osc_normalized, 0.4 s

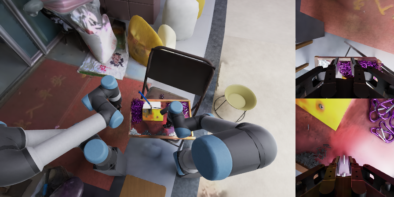R 222 -118 28, 0 -1 -100, 54 -84 1, 19. L 281 229 172, 0 0 -100, 100 2 0, 26. Camera -176 13 1062, 52 3 -86, 2 -100 -2

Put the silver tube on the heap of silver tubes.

[0.002, -0.001, -0.021, 0.000, 0.000, 0.000, 0.55, 0.000, 0.000, 0.000, 0.000, 0.000, 0.000, 0.39]
